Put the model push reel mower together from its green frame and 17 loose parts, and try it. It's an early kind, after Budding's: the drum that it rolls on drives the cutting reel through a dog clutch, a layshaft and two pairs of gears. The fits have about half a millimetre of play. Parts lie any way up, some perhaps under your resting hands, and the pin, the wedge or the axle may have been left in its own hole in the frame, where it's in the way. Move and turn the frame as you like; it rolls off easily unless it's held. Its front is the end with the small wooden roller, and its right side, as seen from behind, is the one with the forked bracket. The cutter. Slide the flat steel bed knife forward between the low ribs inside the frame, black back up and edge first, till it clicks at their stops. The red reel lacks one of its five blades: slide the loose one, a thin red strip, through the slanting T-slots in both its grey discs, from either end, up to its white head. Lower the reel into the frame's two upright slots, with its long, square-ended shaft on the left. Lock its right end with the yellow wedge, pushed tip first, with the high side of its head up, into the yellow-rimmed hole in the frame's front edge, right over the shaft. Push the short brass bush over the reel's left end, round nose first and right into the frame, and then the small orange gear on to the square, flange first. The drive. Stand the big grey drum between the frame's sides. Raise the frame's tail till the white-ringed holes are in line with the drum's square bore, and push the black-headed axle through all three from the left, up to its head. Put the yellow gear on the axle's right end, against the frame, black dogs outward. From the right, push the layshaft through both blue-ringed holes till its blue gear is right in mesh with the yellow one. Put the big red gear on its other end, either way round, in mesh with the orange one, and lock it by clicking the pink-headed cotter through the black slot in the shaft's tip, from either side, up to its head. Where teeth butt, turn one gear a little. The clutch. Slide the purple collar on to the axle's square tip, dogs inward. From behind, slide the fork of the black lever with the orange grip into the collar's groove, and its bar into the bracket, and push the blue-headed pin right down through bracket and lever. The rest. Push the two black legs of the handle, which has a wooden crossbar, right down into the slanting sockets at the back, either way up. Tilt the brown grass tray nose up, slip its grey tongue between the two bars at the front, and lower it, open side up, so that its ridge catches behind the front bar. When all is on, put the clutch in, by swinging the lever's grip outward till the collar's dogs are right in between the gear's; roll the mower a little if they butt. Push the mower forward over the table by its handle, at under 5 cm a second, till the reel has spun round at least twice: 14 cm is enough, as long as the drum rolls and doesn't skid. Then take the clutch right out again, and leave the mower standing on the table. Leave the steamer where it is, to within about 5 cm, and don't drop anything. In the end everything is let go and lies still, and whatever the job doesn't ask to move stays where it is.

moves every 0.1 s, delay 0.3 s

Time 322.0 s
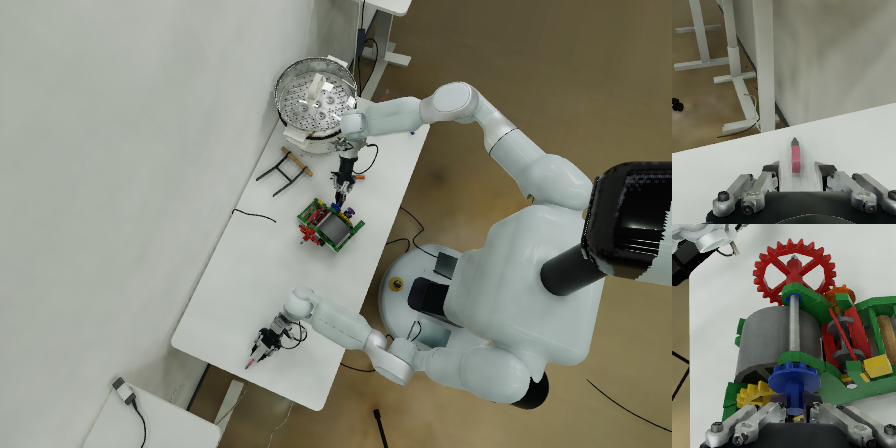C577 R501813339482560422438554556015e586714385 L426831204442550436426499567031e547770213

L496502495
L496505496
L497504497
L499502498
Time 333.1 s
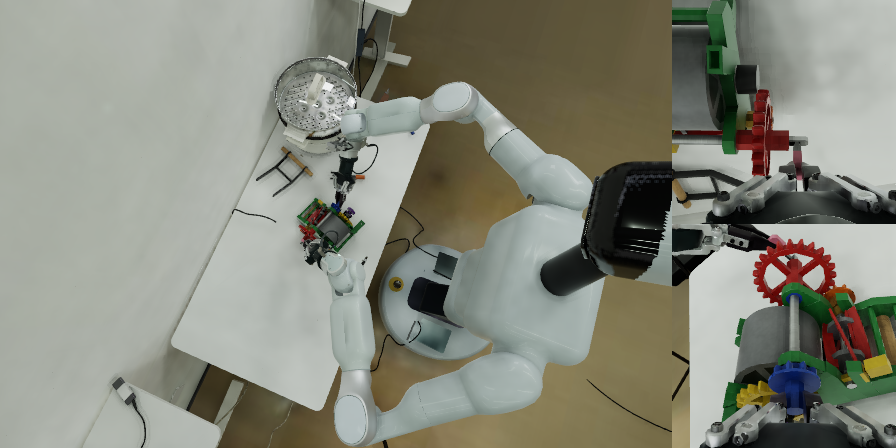C577 R501813339482560422438554556015e586714385 L470803308451574546433502426007e514725184

L500502500
hold
hold
L499504501
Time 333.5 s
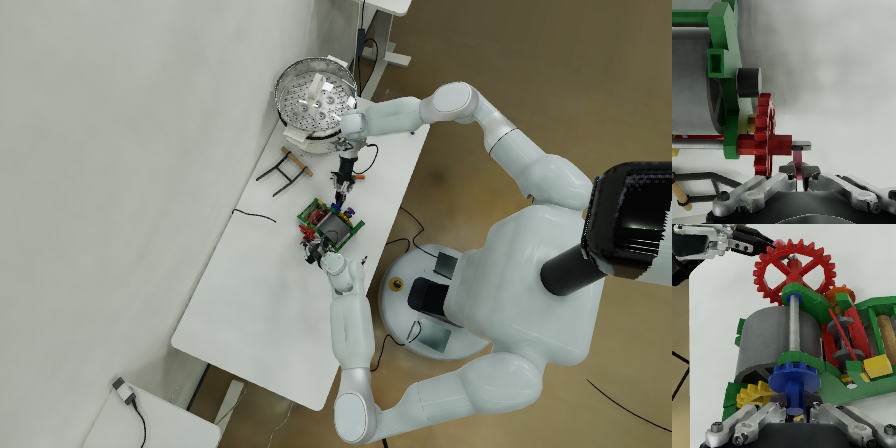C577 R501813339482560422438554556015e586714385 L470804308452574546432502426007e514726185

L498506501
L498506501
L499505501
L499505501
L499503500
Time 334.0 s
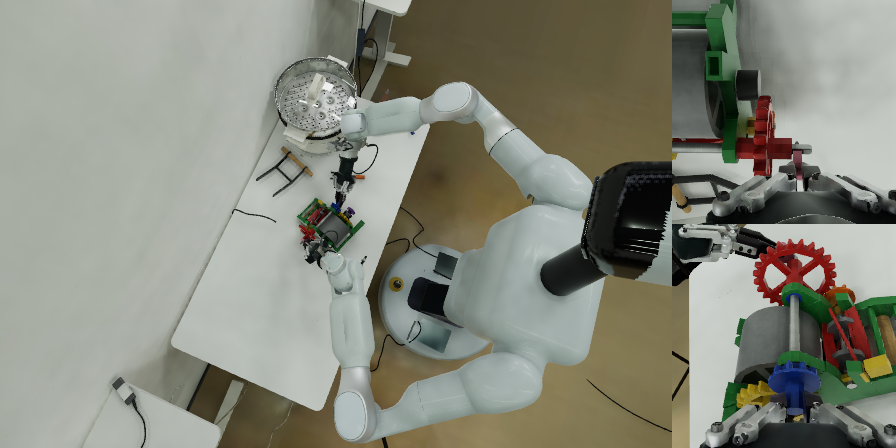C577 R501813339482560422438554556015e586714385 L469807309452574546432502426007e514726186

L500503500
L501503499
L501502499
L501502499
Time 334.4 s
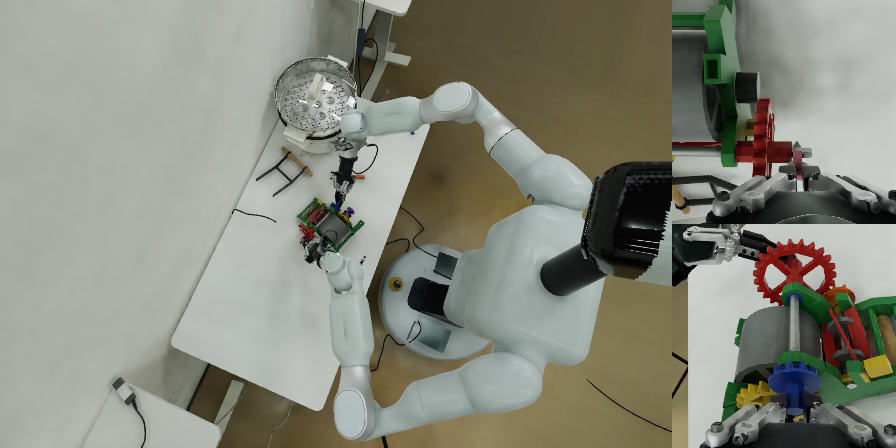C577 R500813339482560422438554557015e586714385 L469807309451574546432502426007e514727186

L501502499
L501502499
L501502499
L501502499
L501502499
L501502499
L501502499
L501502499
L500504500
L500505500
L501507500
L502508499
L502508498
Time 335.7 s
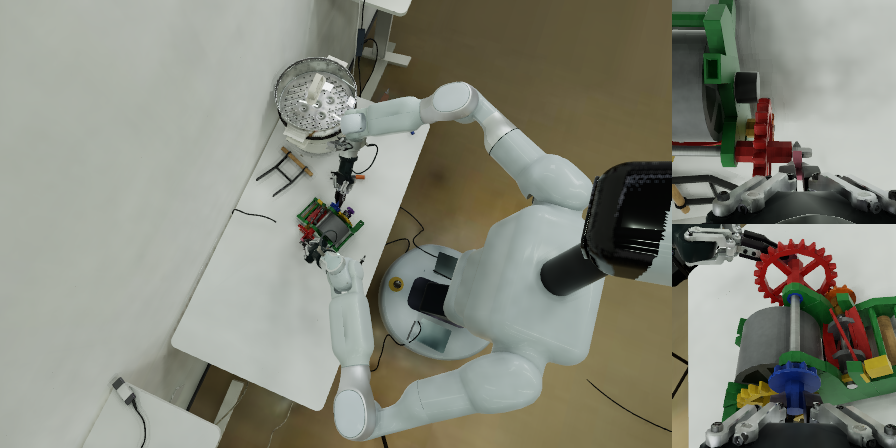C577 R500813339482560422438554557015e586714385 L468807309451574547433502426006e514727186

L503508498
L503507498
L503507497
L504508497
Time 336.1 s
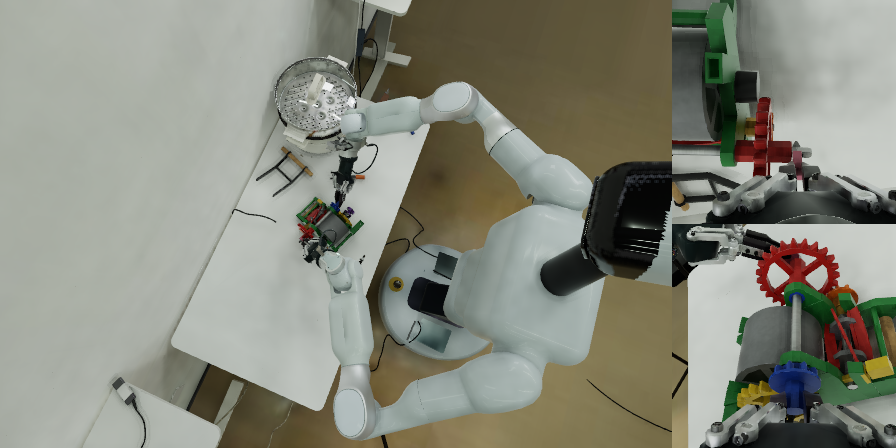C577 R500813339482560422438554557016e586714385 L468807310451573547433502426007e514727187

L504508497
L503507497
L503507497
L504508497
L504508497
L503507497
L503507497
L504508497
L502506498
L501503499
L500502499500500500495
L499500499
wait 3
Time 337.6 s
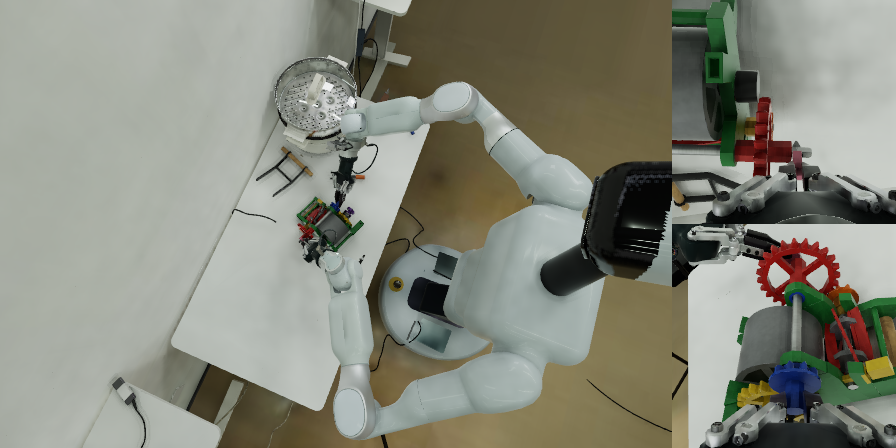C577 R500813339482560422438554557016e586714385 L468807310450573547433502426007e514727187

hold
L500501499500500500514
L500501499500500500509
L500500499500500500505
R497500502
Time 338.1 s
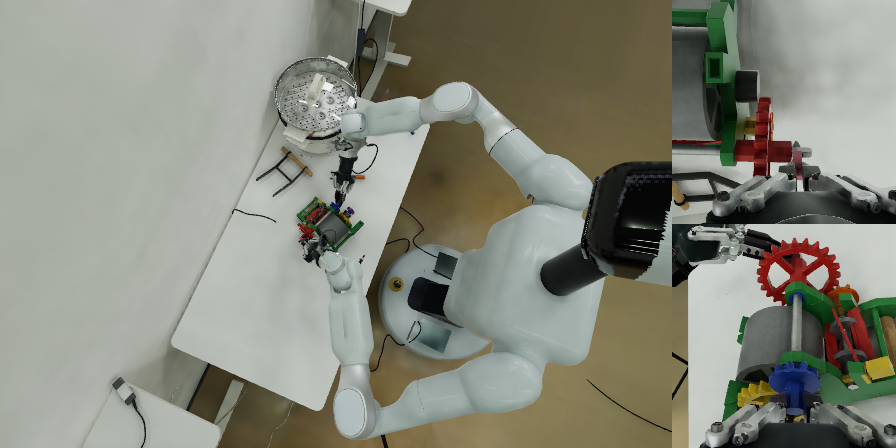C577 R501813339482560422438554556016e586714385 L468807310450573547432502426008e514727187

R497500502
R498500502
R498500502
R498500502
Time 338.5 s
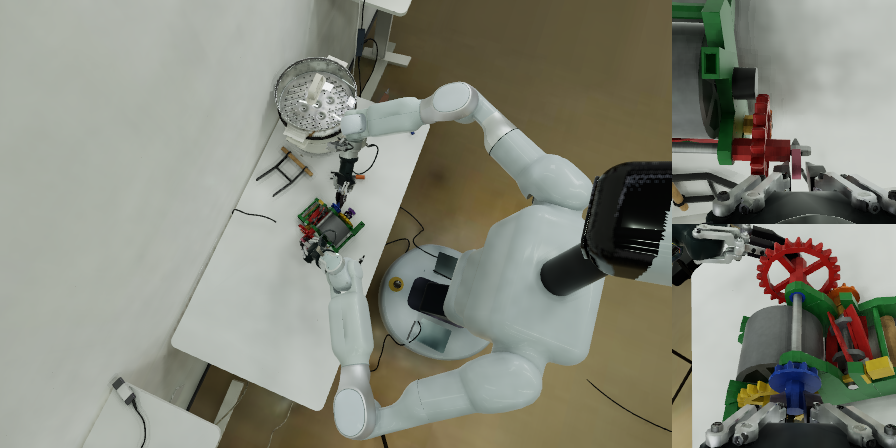C577 R501813338483560422438555556016e586714385 L467807310450573547433502426015e514727187

R498500502 L501497500
R498500502 L501495500
R498500502 L500495500
R498500501 L499496501
L498497502
L499497502
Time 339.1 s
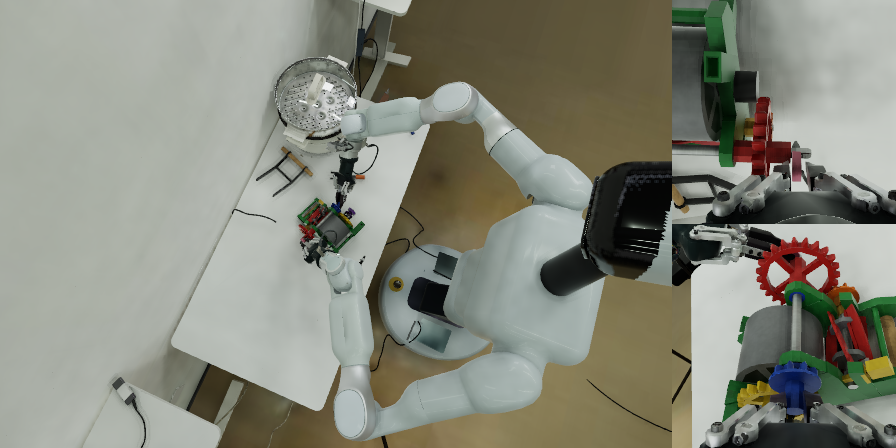C577 R501813338483560422438555556016e586714385 L468807309451574547432502426015e514727186

L499497502
L499497502
L499498502
hold
